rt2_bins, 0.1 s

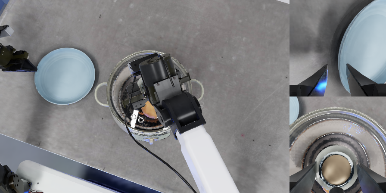R 380 25 182, 37 32 -87, 65 -76 0, 54. L 347 416 39, 7 -49 -87, 17 -85 50, 26. Camera 193 -23 812, 24 8 -97, 32 -95 0

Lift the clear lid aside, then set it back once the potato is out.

0 128 128 128 128 129 128 221 128 128 128 128 128 128 180
